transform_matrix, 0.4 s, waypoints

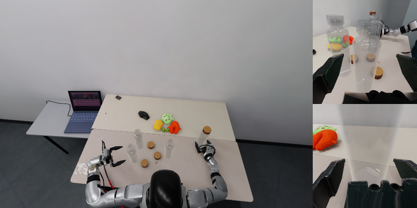R 378 -272 47, 95 26 -17, 26 -97 0, 81. L 211 253 174, 41 -91 -5, -91 -41 4, 81. Camera -86 37 1017, 64 3 -77, 6 -100 0
right matrix: 0.162 0.262 0.952 0.378 0.041 -0.965 0.258 -0.272 0.986 -0.003 -0.167 0.047; gripper: 0.081
left matrix: 0.054 -0.912 0.406 0.211 -0.029 -0.408 -0.913 0.253 0.998 0.038 -0.049 0.174; gripper: 0.081

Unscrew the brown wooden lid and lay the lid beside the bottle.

right matrix: 0.154 0.255 0.955 0.378 0.042 -0.967 0.251 -0.273 0.987 0.001 -0.160 0.049
left matrix: 0.023 -0.912 0.410 0.213 -0.025 -0.410 -0.912 0.253 0.999 0.011 -0.032 0.181; gripper: 0.082
